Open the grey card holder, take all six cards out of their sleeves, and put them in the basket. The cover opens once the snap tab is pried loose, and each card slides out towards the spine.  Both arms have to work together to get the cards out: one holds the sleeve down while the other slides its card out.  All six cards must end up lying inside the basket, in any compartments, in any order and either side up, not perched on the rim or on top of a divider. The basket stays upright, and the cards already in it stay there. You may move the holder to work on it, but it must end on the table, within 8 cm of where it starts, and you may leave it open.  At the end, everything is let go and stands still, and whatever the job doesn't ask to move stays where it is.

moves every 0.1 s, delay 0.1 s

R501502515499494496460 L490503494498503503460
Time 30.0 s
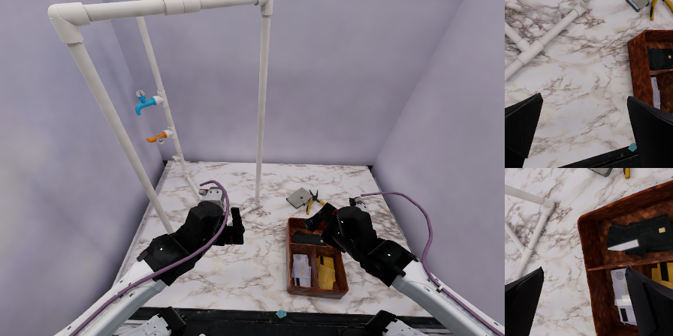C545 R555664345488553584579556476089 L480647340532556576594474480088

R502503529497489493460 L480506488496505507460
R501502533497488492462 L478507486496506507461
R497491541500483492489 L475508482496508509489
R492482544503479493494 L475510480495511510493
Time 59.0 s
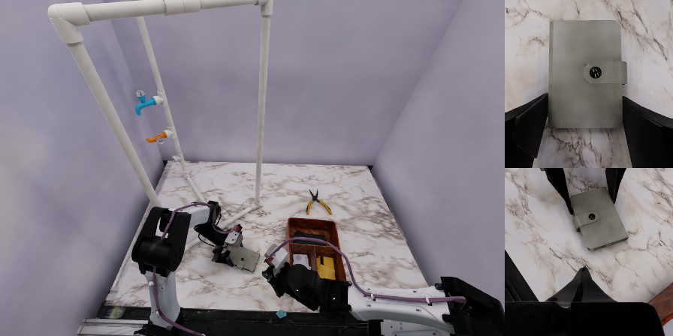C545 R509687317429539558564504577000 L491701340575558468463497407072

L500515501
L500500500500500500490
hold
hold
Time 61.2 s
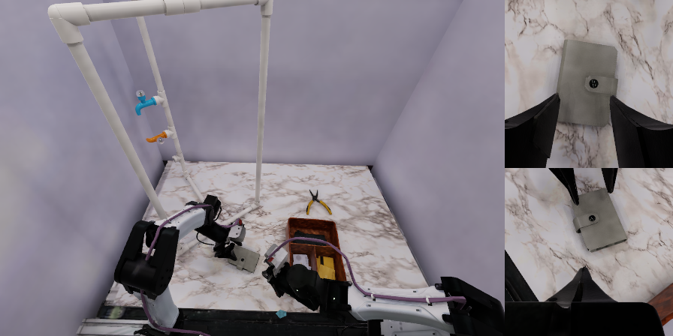C545 R509687317429539558564504577000 L492690340576561478478492403048

L499502505492471517493
L499503508494470517500
L500500510496470516500
L500499510497469516500
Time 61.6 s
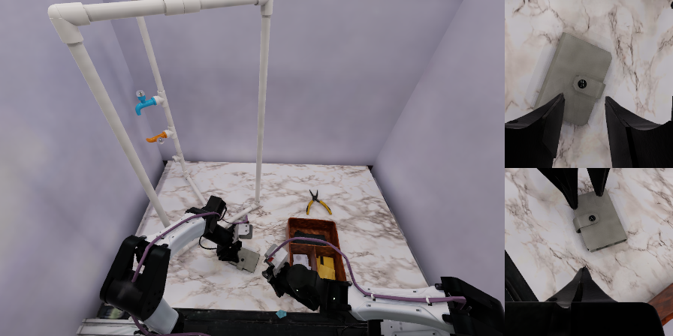C545 R509687317429539558564504577000 L493691338570570488502481402040

L499498510498469516500
L499498511498468516500
L498499511498468516500
L498498511498468516500
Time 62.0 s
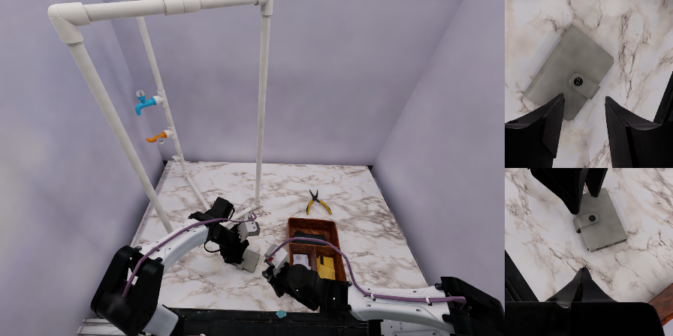C545 R509687317429539558564504577000 L493691337560580498527477407040

L498497512499468516500
L499494514501467515500
L499492515502467515500
L500491517502467515500
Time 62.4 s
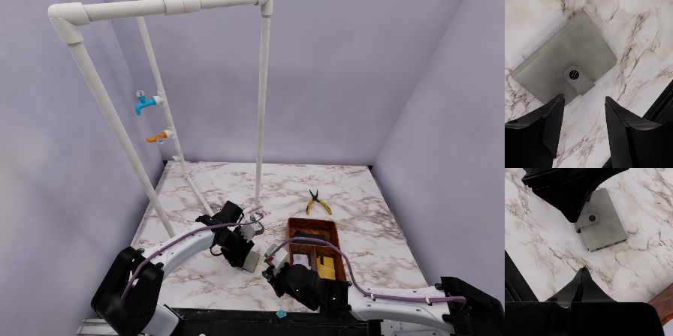C545 R509687317429539558564504577000 L492693335546589504552477418040

L501494518502467515500
L501498517502468515500
L500504514501468515500
L500504513501468515500
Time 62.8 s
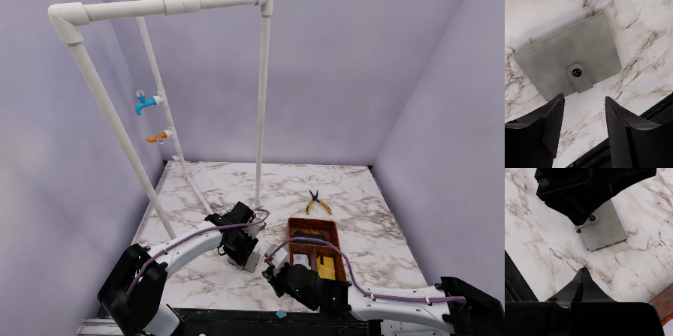C545 R509687317429539558564504577000 L492694336531595511573484434040

L500500515503475511500
L501498516504475511500
L501499515504475512500
L502498514504479510500
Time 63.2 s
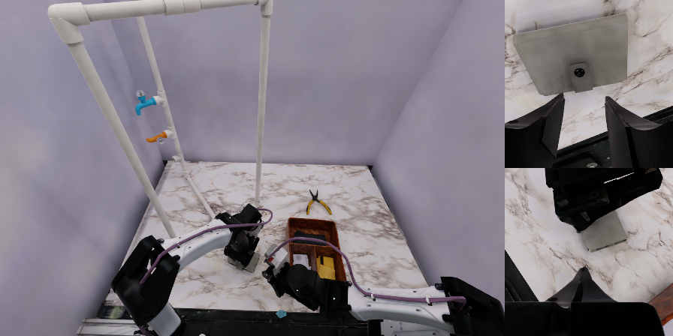C545 R509687317429539558564504577000 L491696335517598511587490451040

L502497514505485507500
L500495513507490505500
L501493515508493503500
L502493516508495502500
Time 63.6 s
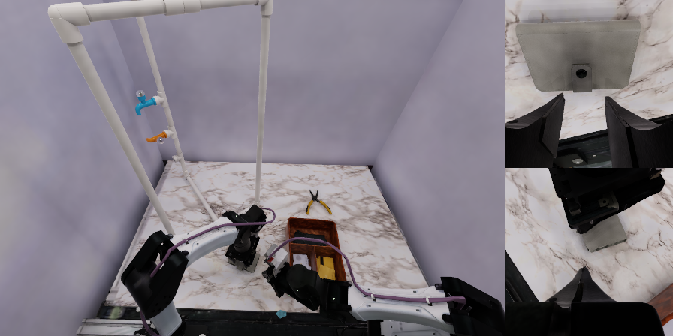C545 R509687317429539558564504577000 L490698334509599510592495462040

L503493516508496502500
L503493514507497502500
L502496510506498501500
L500499506503499501500
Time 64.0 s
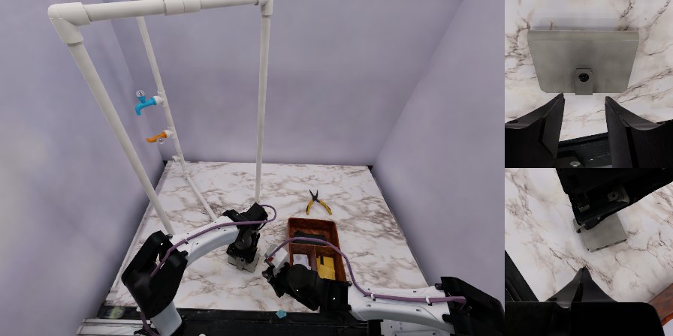C545 R509687317429539558564504577000 L491695337508599515593498464040

L499501503
L500501502
hold
hold
